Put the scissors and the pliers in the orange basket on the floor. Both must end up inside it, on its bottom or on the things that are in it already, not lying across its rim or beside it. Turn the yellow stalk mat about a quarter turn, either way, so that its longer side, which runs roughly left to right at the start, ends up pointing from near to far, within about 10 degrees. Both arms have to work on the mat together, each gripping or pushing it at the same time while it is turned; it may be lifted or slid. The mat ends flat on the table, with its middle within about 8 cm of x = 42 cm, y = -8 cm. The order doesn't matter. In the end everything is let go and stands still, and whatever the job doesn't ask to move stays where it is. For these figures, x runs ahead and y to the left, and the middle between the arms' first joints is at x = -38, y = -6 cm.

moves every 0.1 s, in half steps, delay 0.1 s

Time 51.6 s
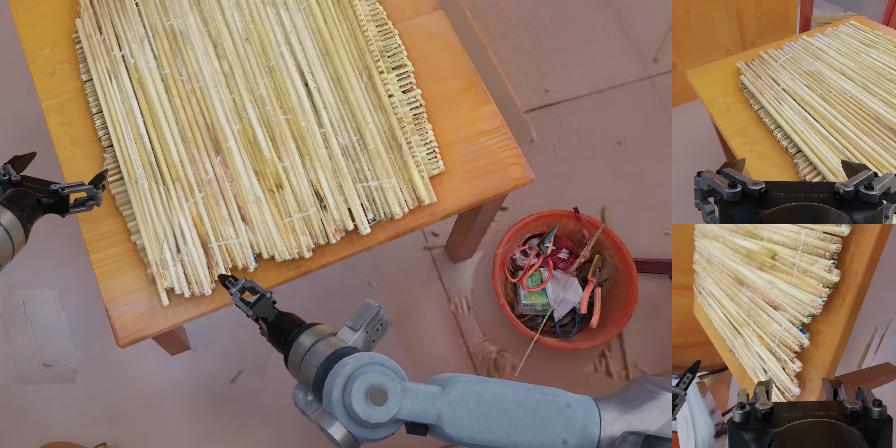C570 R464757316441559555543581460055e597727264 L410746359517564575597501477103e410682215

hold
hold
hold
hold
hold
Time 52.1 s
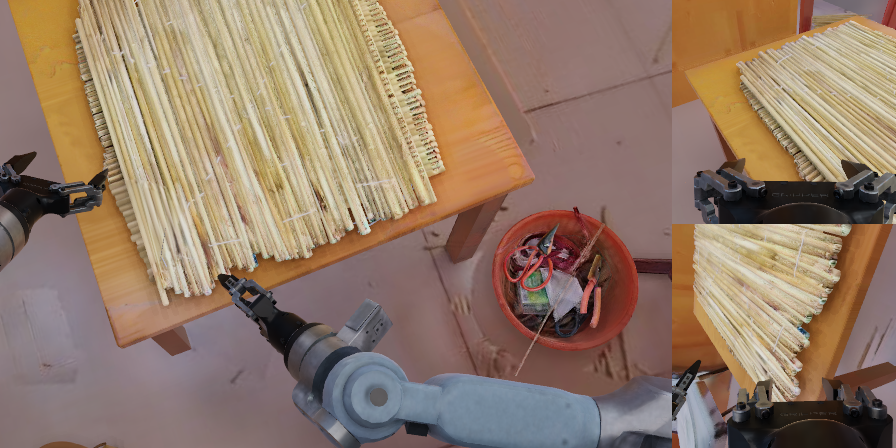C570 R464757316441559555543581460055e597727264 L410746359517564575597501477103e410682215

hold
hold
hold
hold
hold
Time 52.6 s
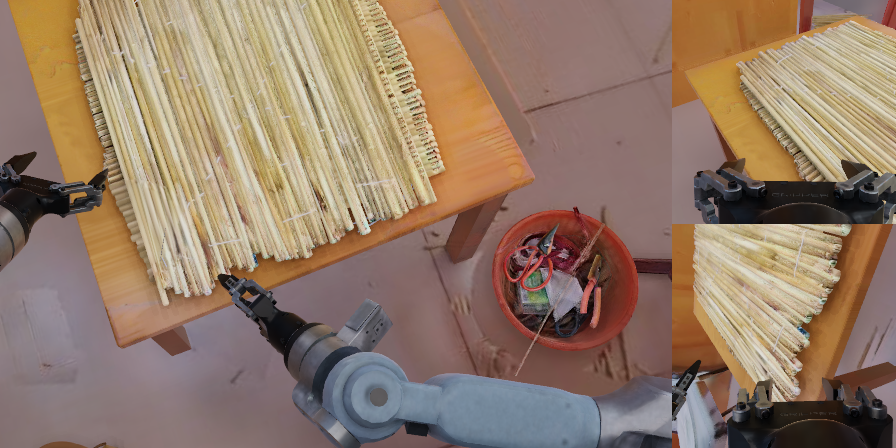C570 R464757316441559555543581460055e597727264 L410746359517564575597501477103e410682215

done
